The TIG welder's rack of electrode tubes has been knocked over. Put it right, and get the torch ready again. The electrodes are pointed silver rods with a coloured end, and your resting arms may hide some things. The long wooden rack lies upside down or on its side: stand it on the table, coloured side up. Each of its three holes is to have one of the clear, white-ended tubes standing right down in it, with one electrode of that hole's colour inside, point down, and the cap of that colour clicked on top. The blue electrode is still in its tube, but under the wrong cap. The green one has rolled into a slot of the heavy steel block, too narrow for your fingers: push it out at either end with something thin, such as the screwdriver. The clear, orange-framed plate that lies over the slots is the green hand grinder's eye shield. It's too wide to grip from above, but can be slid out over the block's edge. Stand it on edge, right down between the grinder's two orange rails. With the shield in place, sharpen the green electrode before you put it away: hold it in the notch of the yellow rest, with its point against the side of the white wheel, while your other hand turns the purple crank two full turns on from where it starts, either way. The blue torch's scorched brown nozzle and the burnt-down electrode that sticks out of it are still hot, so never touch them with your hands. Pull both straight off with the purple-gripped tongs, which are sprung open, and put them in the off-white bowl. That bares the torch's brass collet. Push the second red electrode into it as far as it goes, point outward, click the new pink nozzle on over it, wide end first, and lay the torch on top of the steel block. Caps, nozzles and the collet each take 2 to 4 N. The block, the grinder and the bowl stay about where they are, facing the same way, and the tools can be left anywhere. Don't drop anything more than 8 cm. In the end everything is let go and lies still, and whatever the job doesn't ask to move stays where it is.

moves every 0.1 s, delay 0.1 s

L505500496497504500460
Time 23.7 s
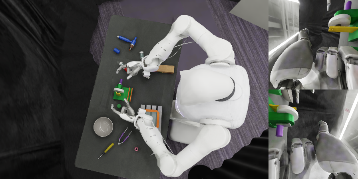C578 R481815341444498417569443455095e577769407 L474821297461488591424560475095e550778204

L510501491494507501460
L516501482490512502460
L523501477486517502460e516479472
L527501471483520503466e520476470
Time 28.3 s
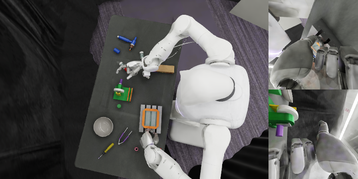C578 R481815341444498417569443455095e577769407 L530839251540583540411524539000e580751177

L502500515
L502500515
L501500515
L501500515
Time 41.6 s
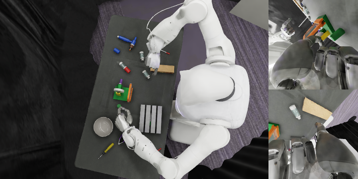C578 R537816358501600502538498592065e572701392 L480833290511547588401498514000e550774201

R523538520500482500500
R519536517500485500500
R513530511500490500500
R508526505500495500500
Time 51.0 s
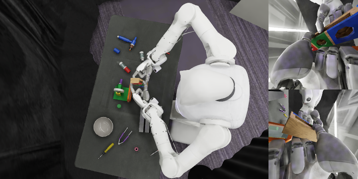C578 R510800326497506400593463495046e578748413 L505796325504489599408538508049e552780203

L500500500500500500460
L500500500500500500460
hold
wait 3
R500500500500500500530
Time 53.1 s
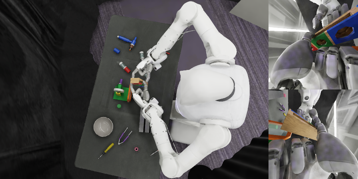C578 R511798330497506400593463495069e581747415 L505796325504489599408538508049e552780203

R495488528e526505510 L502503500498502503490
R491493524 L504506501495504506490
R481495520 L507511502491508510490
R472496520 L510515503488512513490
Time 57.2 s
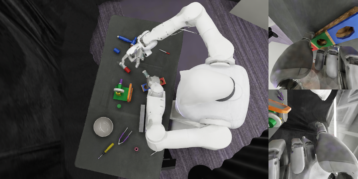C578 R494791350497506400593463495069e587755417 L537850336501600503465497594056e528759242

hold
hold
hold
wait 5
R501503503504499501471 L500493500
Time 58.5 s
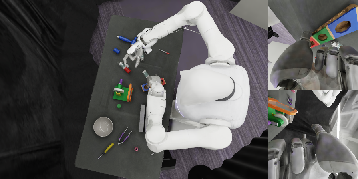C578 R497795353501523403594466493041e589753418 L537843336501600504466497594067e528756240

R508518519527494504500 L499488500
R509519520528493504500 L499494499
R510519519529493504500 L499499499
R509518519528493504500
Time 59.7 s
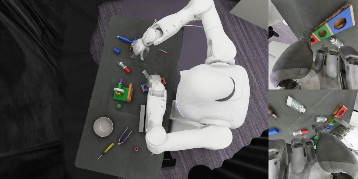C578 R510823378506600501600494500041e595744421 L537839336501600504465497594067e527753239

R509518517527493504500
R508516515523494503500
R508516513520495502500
R506518508514496502500
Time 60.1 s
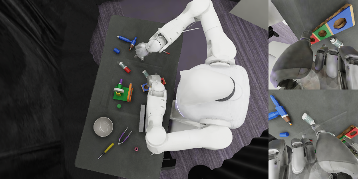C578 R514832386499592539600498508041e593745420 L537839336501600504465497594067e527753239

R503520505509498501500
R501517503504499500500
R501513500
R500507499
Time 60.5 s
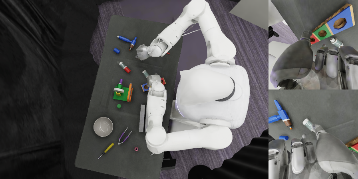C578 R515839388496587549599498511041e590747419 L537839336501600504465497594067e527753239

hold
hold
hold
R500508501
R501517502
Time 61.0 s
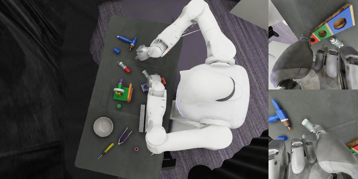C578 R515841388496587549599498511041e589748418 L537839336501600504465497594067e527753239

R501520501501500501500
R500519500
R500512499
R500505499
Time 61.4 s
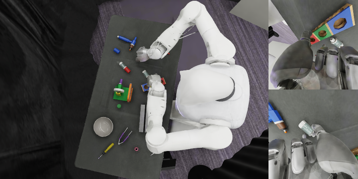C578 R515849389495587550599499511041e586750417 L537839336501600504465497594067e527753239

R500503500
R500503500
R500503500
R500504500e503507500
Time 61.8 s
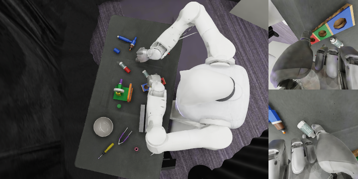C578 R515850389495587550599499511041e586751417 L537839336501600504465497594067e527753239

R500502500e504506501
hold
hold
hold
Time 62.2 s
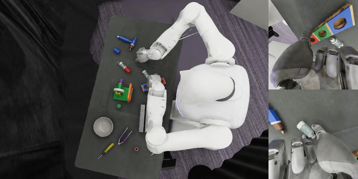C578 R515851389495586550599499511041e586753417 L537839336501600504465497594067e527753239

R500500500500500500493
R500500500500500500493
R500500500500500500487
R500500500500500500487
R500500500500500500487
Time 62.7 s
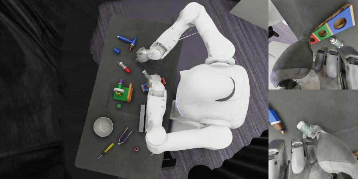C578 R515851389495587550599499511029e586753417 L537839336501600504465497594067e527753239

R500500500500500500487
R500500500500500500493
R500500500500500500493
R500500500500500500493
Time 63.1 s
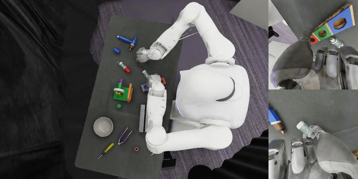C578 R515851389495587550599499511026e586753417 L537839336501600504465497594067e527753239

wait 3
R500492500 L495496494
R500484500 L491493487
R502481495495502501490 L483489476
R505481488490503501490 L478485468
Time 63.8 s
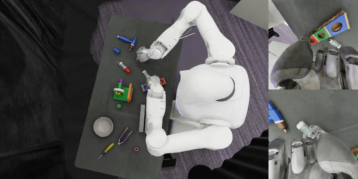C578 R515846388495587549599500510026e589751418 L534836332502600503465497594067e528750234

R508486479482505503490 L472481461
R510490471476507504490 L469478457
R513491468473508504490 L468477455
R513490466472509505490 L468478454
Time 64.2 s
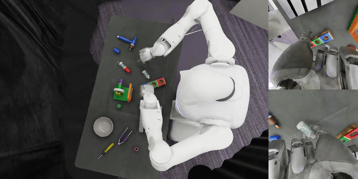C578 R519840377494598521600506501026e596749420 L522828314502600503465497594067e532743219

R513491466472509504490 L468478455
R513491465471508504490 L469478456
R514491465471508505490 L472480460
R514491465471509505490 L475482464
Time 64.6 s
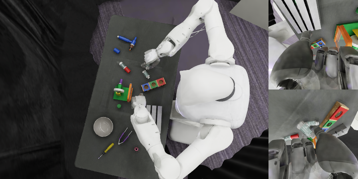C578 R524835361487597477598510484026e603749422 L509819295502600503465497594067e540737205

R514491465471509504490 L480485471
R514491465472508504490 L484488476
R513492467474508504490 L489492484e505490497
R512493468475508504490 L492495490e502490500
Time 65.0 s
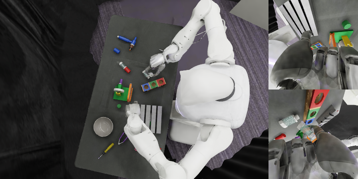C578 R530831347477580444595506470026e605752422 L501813283502600503465497594067e545735199

R510495473478506504490 L496497496
R509497478482505503490
R506504484488503502490
R503511490493502501490
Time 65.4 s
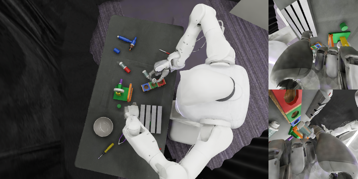C578 R534828334466554423591499459026e601760419 L499812281501600503465497594067e545732199

R501512495496501500490e504517495
R501512499e508514497 Le499492503
R501507500 Le499492503
R500501499
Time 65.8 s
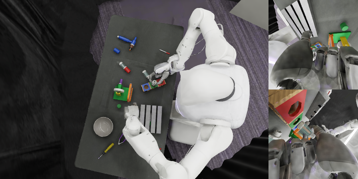C578 R535833333465550421591497458026e601766418 L499812281502600504465497594067e545731200

hold
hold
R500504500
R501508500500500501490
R501507500
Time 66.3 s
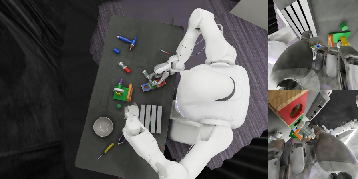C578 R535834332465550421591498458026e601767417 L499812281501600503465497594067e545731200

R500506500
R499510501e507510497
R500513501e509513496
R501513500
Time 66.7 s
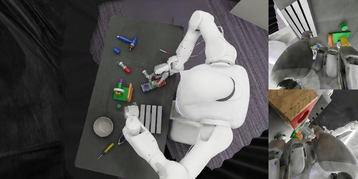C578 R535838333464550421591498458026e602771416 L499812281501600503465497594067e545731200

R500511499
R500506500
hold
hold
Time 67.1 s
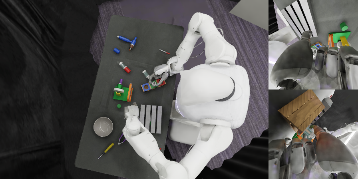C578 R535841333464550421591498458026e603773415 L499812281501600503465497594067e545731200

hold
R500500500500500500516
R500500500500500500516
R500500500500500500507
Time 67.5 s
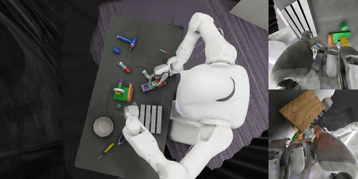C578 R535841333464550421591498458031e603773415 L499812281501600503465497594067e545731200

hold
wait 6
R500492500500500500505
R500483500500500500505
R499474502504499501500
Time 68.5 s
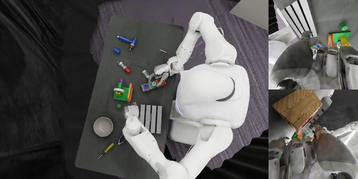C578 R535839332464549421591498458038e603771416 L499812281501600503465497594067e545731200

R499469503507497501500
R496475507514493501500e511474510
R494481510521490501500e511475509
R493484512525488502500
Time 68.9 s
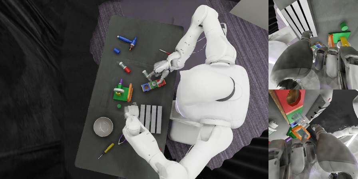C578 R534828334470562427594506466039e606762420 L499812281501600503465497594067e545731200

R492486512528486503500
R491492512528487502500
R491497512527487502500
R492498512527486502500
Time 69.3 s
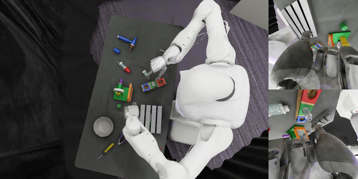C578 R531824339480587454598518492039e607754422 L499812281501600503465497594067e545731200

R492499512528486502500
R492499511528486503500
R492499511527486503500
R492507511527487502500
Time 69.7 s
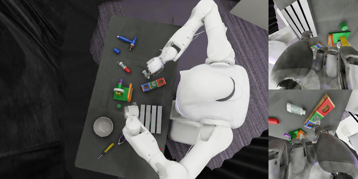C578 R528825345483598491596519522039e603753421 L499812281501600503465497594067e545731200

R492514510527487502500
R493520509524487502500
R494525508522488502500
R496523506518491501500
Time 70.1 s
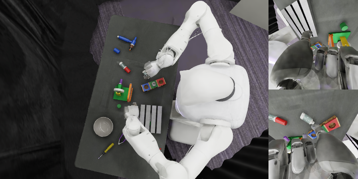C578 R525832350478594526588508546039e594756419 L499812281501600503465497594067e545731200

R496519504514493501500e476499492
R497514503510495501500e479493494
R497508503507496501500
R499503502503498500500
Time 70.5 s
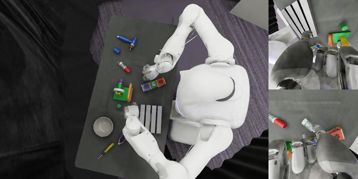C578 R524840353473587541583500555039e586757416 L499812281501600503465497594067e545731200

R500500500
hold
hold
R500509500
R500518500
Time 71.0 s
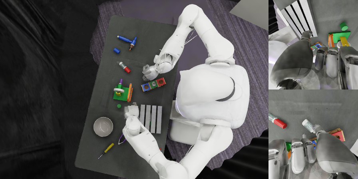C578 R524841353473587542583499556039e584757415 L499812281501600503465497594067e545731200

R500520500
R500518499e485497493
R500512499e484492494
R498504500
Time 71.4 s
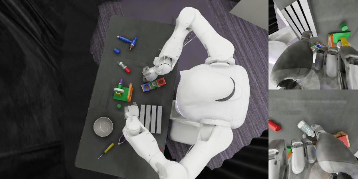C578 R524849353473587542583498556039e581758413 L499812281501600503465497594067e545731200

R499503500
R500503500
R500503500e491494496
R500503500e489492496
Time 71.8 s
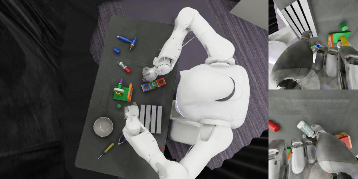C578 R524850353473587542583498556039e579757412 L499812281501600503465497594067e545731200

hold
hold
hold
hold
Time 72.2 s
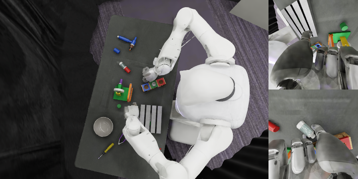C578 R524851353473587542583499556039e577755412 L499812281501600503465497594067e545731200

R500500500500501500493
R500500500500501500493
R500500500500500500487
R500500500500500500487
R500500500500500500487
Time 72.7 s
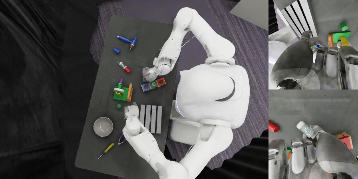C578 R524851353473587542583499555027e577755411 L499812281501600503465497594067e545731200

R500500500500500500487
R500500500500500500493
R500500500500500500493
R500500500500500500493
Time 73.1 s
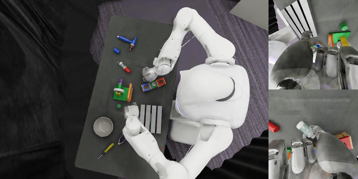C578 R524851353473587542583499555026e577755412 L499812281501600503465497594067e545731200

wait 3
R500493500
R500485500
R502481499496502500490
R505481498492504500490
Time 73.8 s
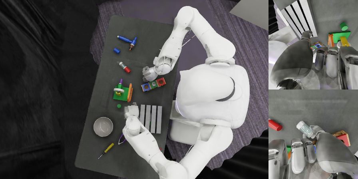C578 R524847353474587541584499555026e579753413 L499812281501600503465497594067e545731200

R509486496485508499490e518490510
R512491494478511498490e523493511
R513492494476512498490
R515492493474513498490
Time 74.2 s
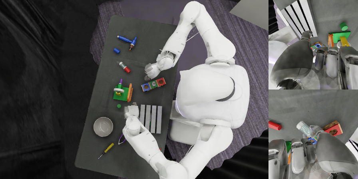C578 R527841350479595524589509545026e586750417 L499812281501600503465497594067e545731200

R515492493474514498490
R515492494474514498490
R515491493473514498490
R515492493474513497490
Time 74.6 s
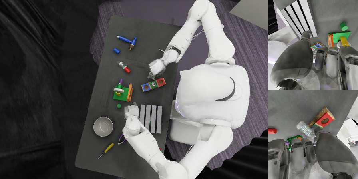C578 R534837346483597483597520515026e599750421 L499812281501600503465497594067e545731200

R515492493474513498490
R516492492474514498490
R516492492474513497490
R515492492474513498490
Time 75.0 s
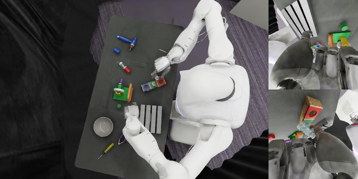C578 R541832342479583449598516487026e606751422 L499812281501600503465497594067e545731200

R514493493476513498490
R514494493477511498490
R512496494481509499490
R510497495485508499490
